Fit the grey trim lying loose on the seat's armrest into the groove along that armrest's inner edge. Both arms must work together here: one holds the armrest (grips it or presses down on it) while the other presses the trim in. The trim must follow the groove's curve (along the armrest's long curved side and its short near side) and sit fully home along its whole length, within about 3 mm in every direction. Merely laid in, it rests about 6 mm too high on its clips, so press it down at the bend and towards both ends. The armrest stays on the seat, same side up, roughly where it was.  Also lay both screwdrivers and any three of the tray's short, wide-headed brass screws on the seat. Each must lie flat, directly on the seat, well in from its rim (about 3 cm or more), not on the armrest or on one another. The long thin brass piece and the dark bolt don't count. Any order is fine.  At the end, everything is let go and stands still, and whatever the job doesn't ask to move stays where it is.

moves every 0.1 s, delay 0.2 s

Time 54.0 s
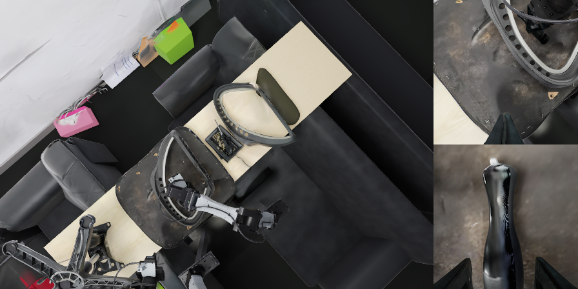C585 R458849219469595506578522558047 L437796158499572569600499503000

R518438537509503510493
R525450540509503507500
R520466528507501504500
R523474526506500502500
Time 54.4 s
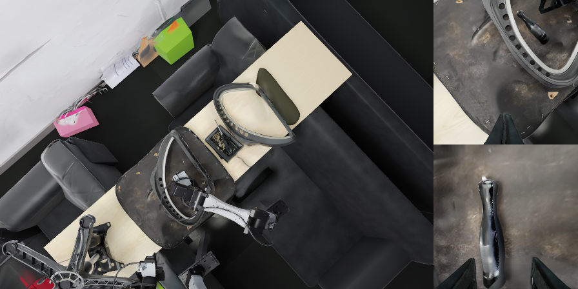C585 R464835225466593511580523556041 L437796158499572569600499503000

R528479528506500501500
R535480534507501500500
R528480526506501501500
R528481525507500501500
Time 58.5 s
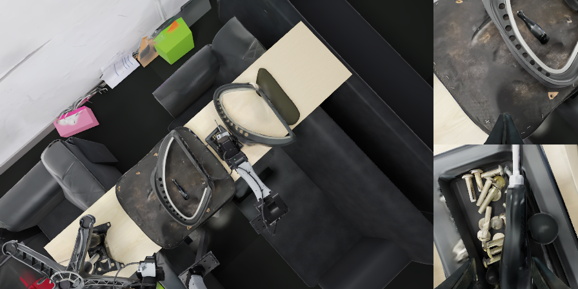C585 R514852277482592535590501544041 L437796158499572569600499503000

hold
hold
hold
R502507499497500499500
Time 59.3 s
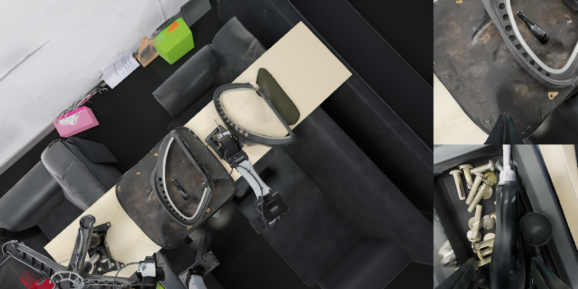C585 R515855277484593533589500545041 L437796158499572569600499503000

R502505498498501499500
R502508497497501498500
R503510497496501498500
R503509497496501498500
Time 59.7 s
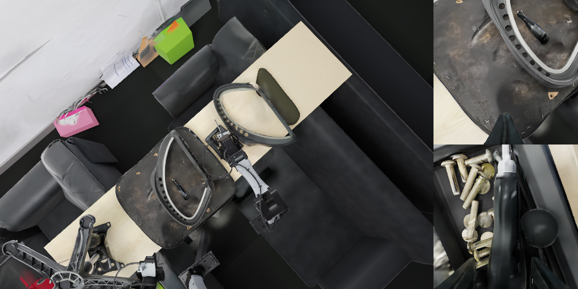C585 R516857277485594531590499545041 L437796158499572569600499503000

R502507497497501499500
R501503499
hold
hold
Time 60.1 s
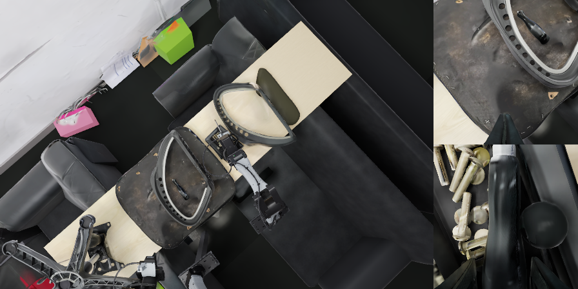C585 R516860276487595528590499544041 L437796158499572569600499503000

hold
R500500499499501500460
R500500499499501500460
R500500500500501500471
R500499500500501500471
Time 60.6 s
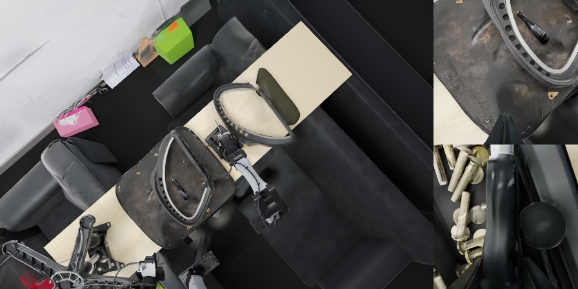C585 R517861276487595528590499544030 L437796158499572569600499503000

R500499500500501500471
hold
hold
hold
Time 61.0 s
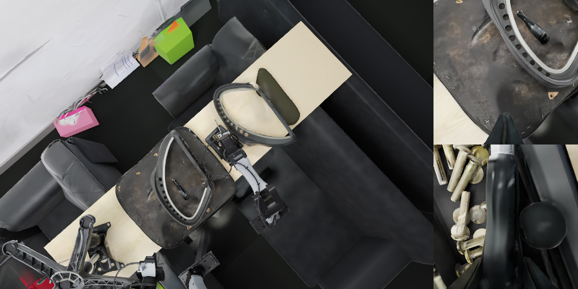C585 R517861276487595528590499544030 L437796158499572569600499503000

hold
R498488502503500501490
R497477504505500503490
R495465506508500505490
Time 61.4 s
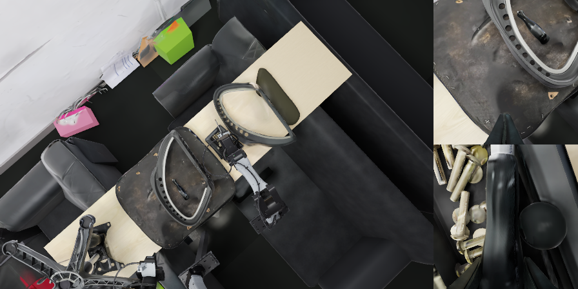C585 R517861276487595528590499543030 L437796158499572569600499503000

R494454508511500507490
R488438506514499509490
R483427501515499509490
R473428490512500506490
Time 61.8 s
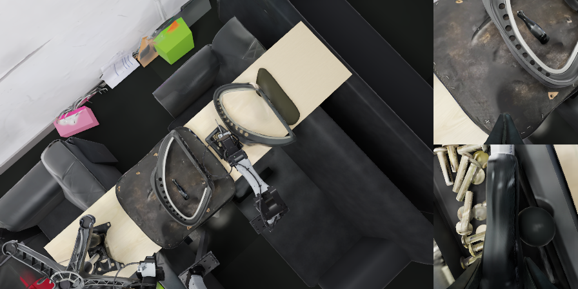C585 R517856276486594530590500543030 L437796158499572569600499503000

R459430481509499504490
R455442478507500503490
R460451480506501502490
R465458482505503502490
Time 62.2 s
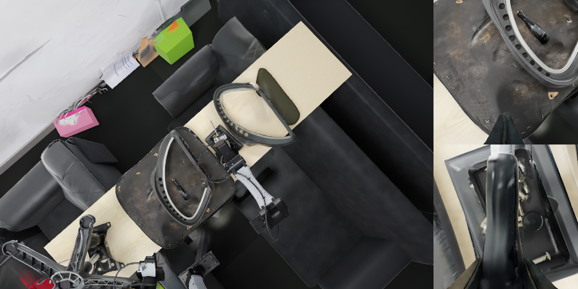C585 R509841270484593533589500545030 L437796158499572569600499503000

R476468492506503502490
R474476490504503501490
R473482485502503499490
R465481479501501499490
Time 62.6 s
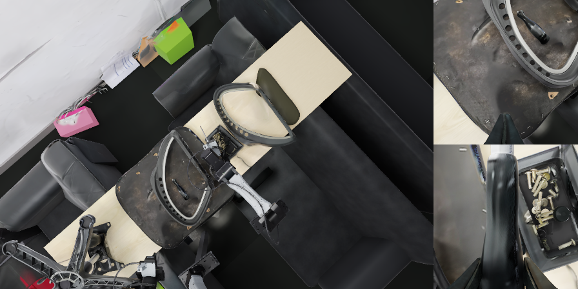C585 R499830262484593534589499545030 L437796158499572569600499503000

R472483487503501501490
R473484487503502501490
R472485484501502499490
R464485478501501499490
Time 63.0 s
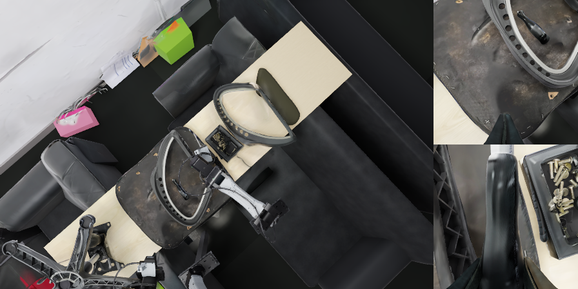C585 R491828255488594531589497545030 L437796158499572569600499503000

R471487485
R472491485502502501490
R471492483501502499490
R463495477500501498490
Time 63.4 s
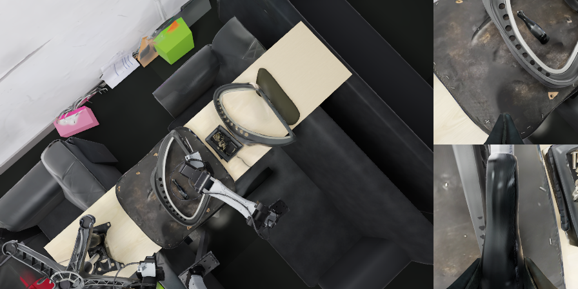C585 R483826248492596528589495545030 L437796158499572569600499503000

R471496483
R474503485502501501490
R476509485501502500490
R473515482500501498490
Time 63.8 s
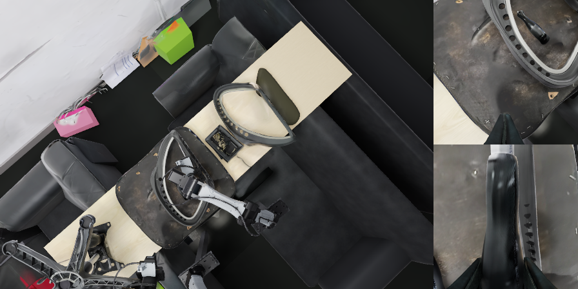C585 R474828241496597525589492545030 L437796158499572569600499503000

R477525484500500497490
R483527490
R490523495502500499490
R494521496
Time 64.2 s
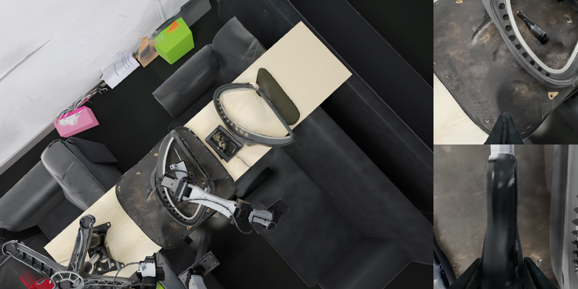C585 R468834236501598522589489544030 L437796158499572569600499503000

R496519496501499498490
R497518496501499497490
R497516497501499497490
R497514497501499497490
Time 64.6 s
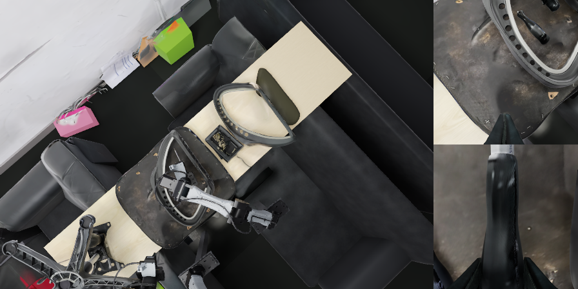C585 R466842235502598522590489543030 L437796158499572569600499503000

R497513497501498498490
R497511497501498498490
R497510497501498498490
R497511497501498498490
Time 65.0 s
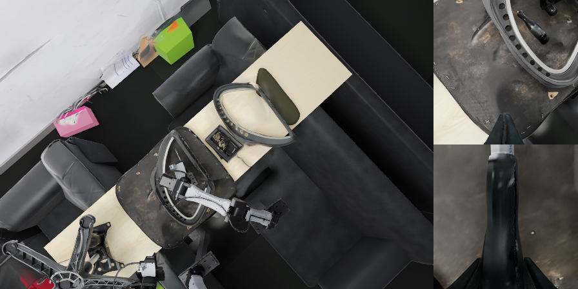C585 R467846235505598520589486543030 L437796158499572569600499503000

R497509497502498498490
R497505497
R497502497
R497502498
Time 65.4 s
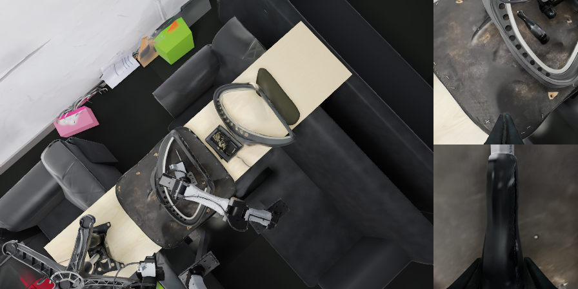C585 R467848235507598519589485543030 L437796158499572569600499503000

R497502498
R497502498
R498502498
hold
hold
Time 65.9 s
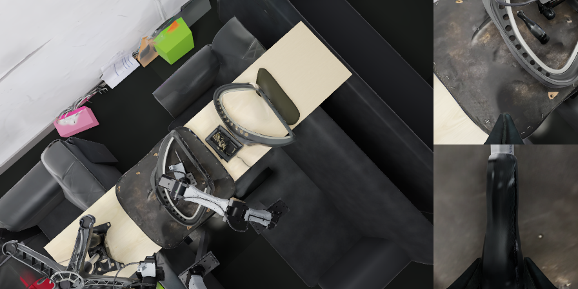C585 R466849234507598521589484544030 L437796158499572569600499503000

hold
hold
hold
R500499500499500500519
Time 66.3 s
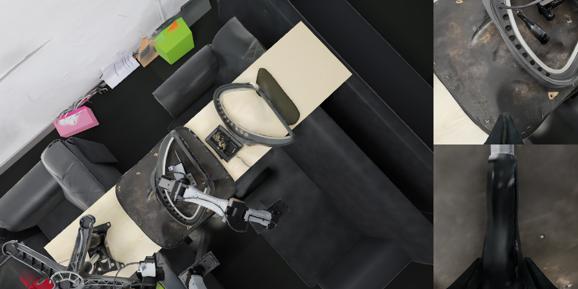C585 R466849234507597522588483544030 L437796158499572569600499503000

R500499500499500500519
R499499500500500501516
hold
hold
hold
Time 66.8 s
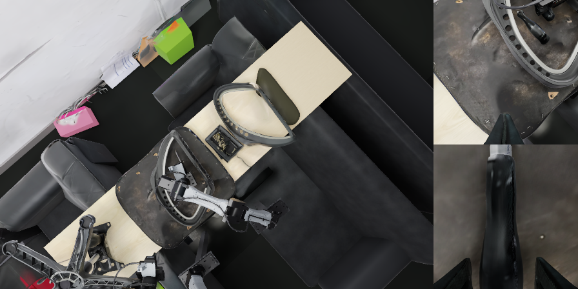C585 R466849234507597522588484544047 L437796158499572569600499503000

R501483502501500504500
R501467504502500508500
R511452517502502510500
R520437530501503513500
R527443538501503513463
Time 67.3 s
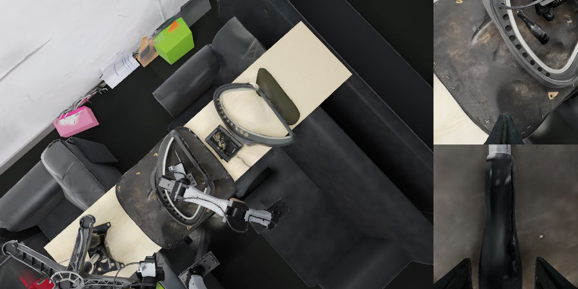C585 R466849234507597522588483544047 L437796158499572569600499503000

R530458538500503511463
R530473532498501508483
R519483519498499506500
R519485519498499506500
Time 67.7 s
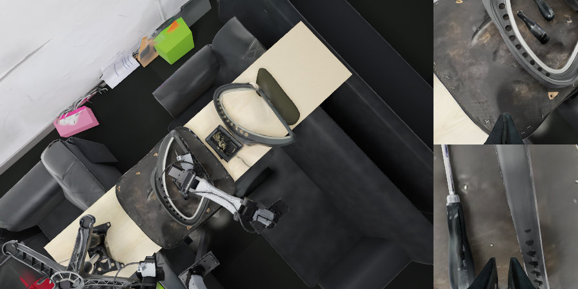C585 R474834247497597524593493537011 L437796158499572569600499503000

R522485524498500507500
R529485532498501507500
R525486527500501506500
R524488526500500505500
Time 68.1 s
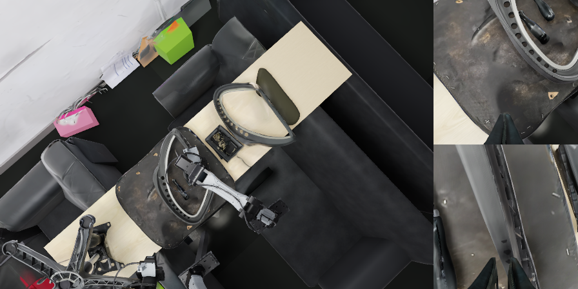C585 R480833254493598521593499536011 L437796158499572569600499503000

R524491526499500506500
R525491529499500507500
R522490524500500506500
R524494525500500505500
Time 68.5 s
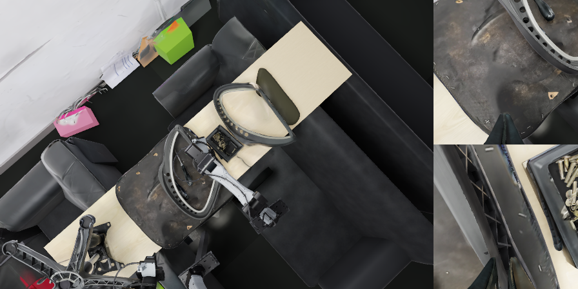C585 R487833264490598519595503532011 L437796158499572569600499503000

R522497524500500506500
R523500526499499507500
R519497519499499506500
R516506516498499506500
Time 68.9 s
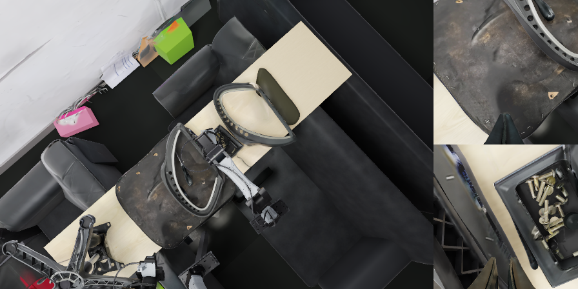C585 R496835273488597520596506528011 L437796158499572569600499503000

R513517515498499505500
R512523513497498505500
R512519511497499504500
R508521505495498502500
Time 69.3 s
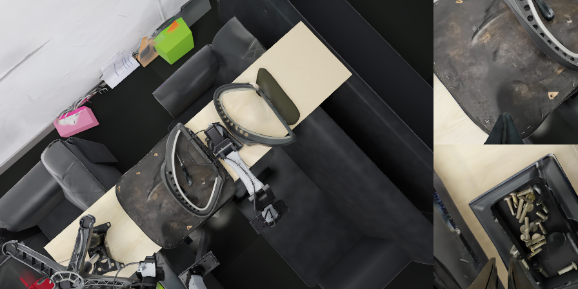C585 R501838280485597520596509526011 L437796158499572569600499503000

R503523500494498500500
R501524498494498500500
R502522499495498500500
R502518499496498500500
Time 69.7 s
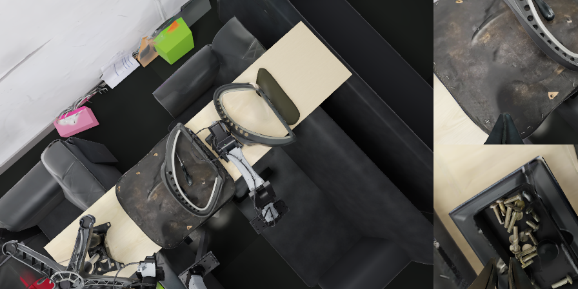C585 R504844283484597518596511525011 L437796158499572569600499503000

R502515500496498501500
R502514500496499501500
R502514500496499501500
R502514500496499501500
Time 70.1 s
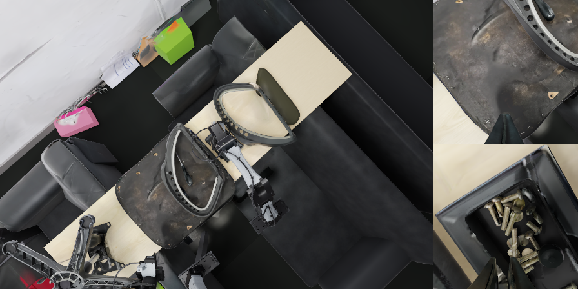C585 R504849282486598515596510526011 L437796158499572569600499503000

R502513500497499501500
R502510500497499501500
R502507500
R502505500
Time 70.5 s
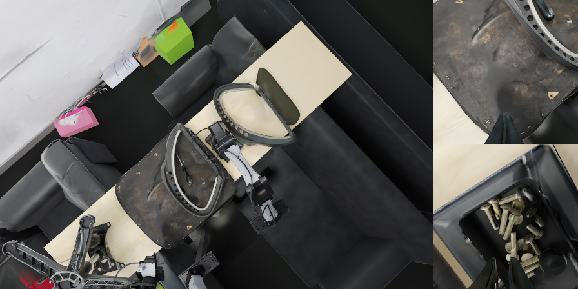C585 R505852282487598513596510525011 L437796158499572569600499503000

R502504500
R502504500
R502504500
R502504500
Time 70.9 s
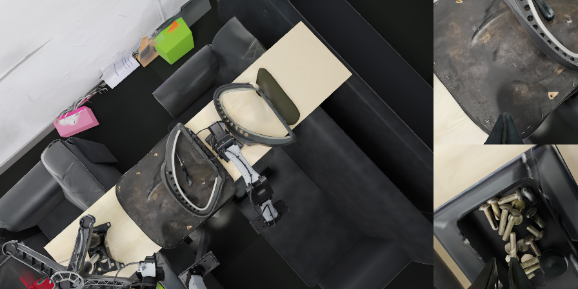C585 R505853282487598513596510525011 L437796158499572569600499503000

R500503499
hold
hold
hold
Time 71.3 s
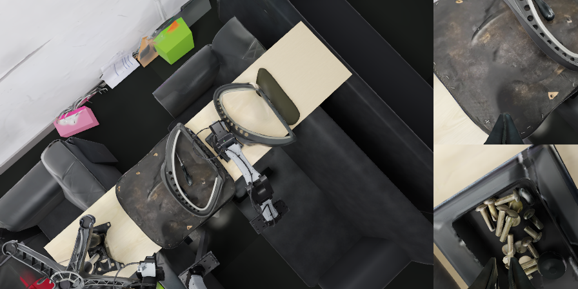C585 R505853283486598511596511526011 L437796158499572569600499503000

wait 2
R499484501503500502500
R498468502507500504500
R494447496508496504500
R490426491510493505500
R490430496511494505535
R478427490515488507535
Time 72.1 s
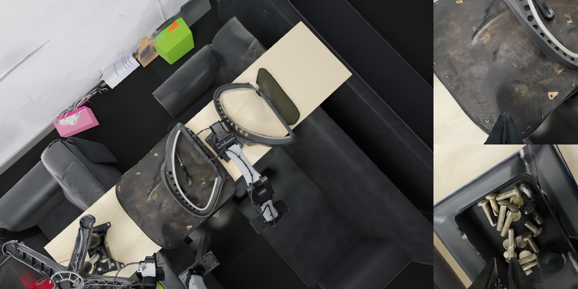C585 R506851281486599509596511527011 L437796158499572569600499503000

R473430476514483505516
R469433466514478503500
R467434465515476504500
R469446467514476502500
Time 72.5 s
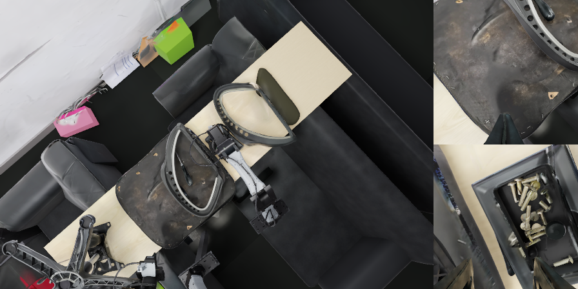C585 R501836275482597513591512539045 L437796158499572569600499503000

R474458471512478501500
R481468480510483500500
R489480490507490499500
R494487499505495500500
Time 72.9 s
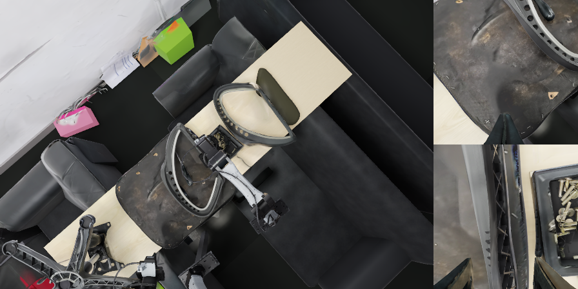C585 R492827264478596514580509559045 L437796158499572569600499503000

R496493502503498499500
R496497502502498498500
R495500502502499498500
R495500502
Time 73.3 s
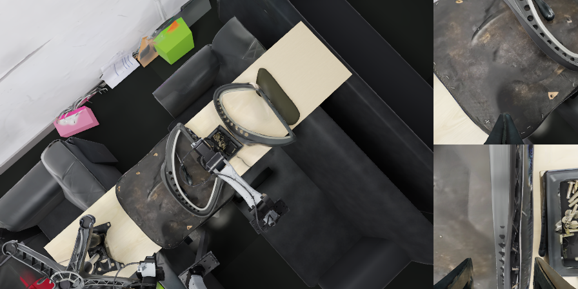C585 R489827261479597513575507566045 L437796158499572569600499503000

R495499502502499499500
R495499501
R494501502502499498500
R494499501
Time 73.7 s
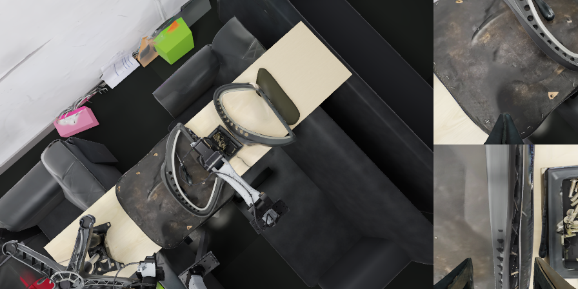C585 R489830262481597512575507566045 L437796158499572569600499503000

R494496502
R495492501503499500500
R495490502503499501500
R495490502503499501500
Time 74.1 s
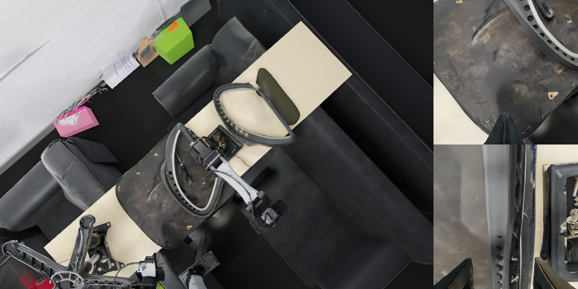C585 R489833262483598510575506566045 L437796158499572569600499503000

R495490502504499501500
R495490502504499501500
R496491501503499501500
R497492501
R499495500
